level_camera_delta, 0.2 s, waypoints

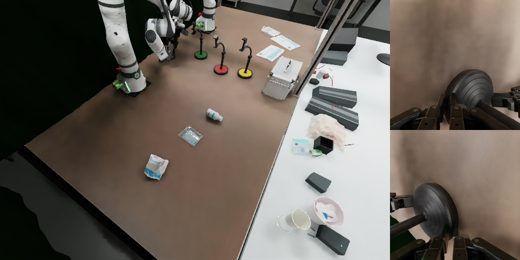R -242 743 1240, 6 78 62, -25 61 -75, 11. L -180 743 1344, -19 82 -54, -24 -57 -79, 11. Camera 765, 1 82 57, 100 -1 0

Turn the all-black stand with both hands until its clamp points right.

R509503507500498499499 L490504490499497500499
